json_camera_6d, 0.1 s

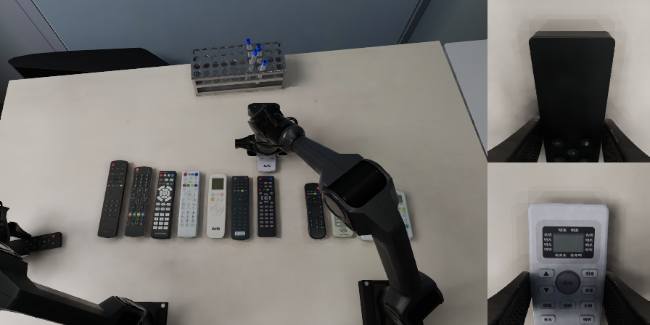R 62 -33 953, 3 23 97, 100 -1 -3, 53. L -555 208 877, 25 35 90, -18 -90 40, 39. Camera 886, -4 -40 -92
{"right": {"position": [0.062, -0.033, 0.953], "rotation": [0.000, -0.974, 0.226, 1.000, -0.006, -0.028], "gripper": 0.053}, "left": {"position": [-0.555, 0.208, 0.877], "rotation": [-0.952, 0.259, 0.162, -0.177, -0.900, 0.398], "gripper": 0.039}}

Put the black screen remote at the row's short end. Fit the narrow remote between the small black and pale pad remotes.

{"right": {"position": [0.065, -0.039, 0.937], "rotation": [0.005, -0.973, 0.230, 0.999, -0.004, -0.037], "gripper": 0.038}, "left": {"position": [-0.554, 0.201, 0.861], "rotation": [-0.956, 0.247, 0.159, -0.167, -0.902, 0.397], "gripper": 0.023}}
